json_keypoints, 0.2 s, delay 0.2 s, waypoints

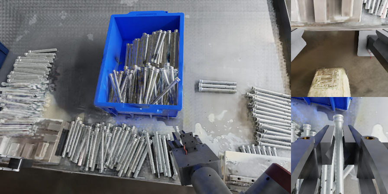R 444 29 77, 49 21 -84, 29 -95 -6, 10. L 318 467 147, 2 -1 -100, -1 -100 1, 82. Camera 338 45 650, 36 16 -92, 12 -98 -12
{"right": {"points": [384.5, 4.1, 178.9, 439.4, 43.2, 78.4, 448.2, 14.5, 76.6]}, "left": {"points": [315.5, 469.1, 266.8, 317.4, 416.5, 147.5, 318.9, 518.3, 146.1]}}

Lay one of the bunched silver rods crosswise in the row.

{"right": {"points": [444.2, -66.6, 174.9, 488.8, -23.1, 71.8, 503.1, -36.9, 74.2]}, "left": {"points": [316.9, 470.1, 268.2, 318.9, 417.6, 148.9, 320.2, 519.4, 147.6]}}
